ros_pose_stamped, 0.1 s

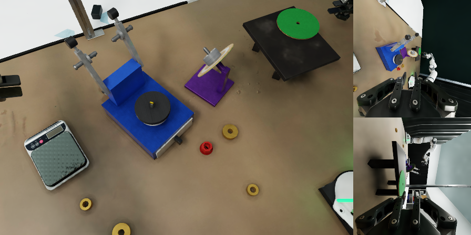R 555 -799 178, 19 98 1, 0 -1 100, 29. L 496 179 396, 1 -91 -42, 1 -42 91, 30. Camera 136 4 788, 39 -18 -90, -42 -91 0
right_pose: {position: {x: 0.5554, y: -0.7986, z: 0.1775}, orientation: {x: 0.067, y: 0.702, z: 0.706, w: 0.068}}
right_gripper: {position: 0.0291}
left_pose: {position: {x: 0.4958, y: 0.1791, z: 0.3955}, orientation: {x: 0.843, y: 0.005, z: 0.002, w: 0.539}}
left_gripper: {position: 0.0297}

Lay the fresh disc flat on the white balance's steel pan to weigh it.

right_pose: {position: {x: 0.5554, y: -0.7975, z: 0.1754}, orientation: {x: 0.067, y: 0.703, z: 0.705, w: 0.067}}
right_gripper: {position: 0.0295}
left_pose: {position: {x: 0.4959, y: 0.1792, z: 0.3956}, orientation: {x: 0.843, y: 0.005, z: 0.002, w: 0.538}}
left_gripper: {position: 0.0301}
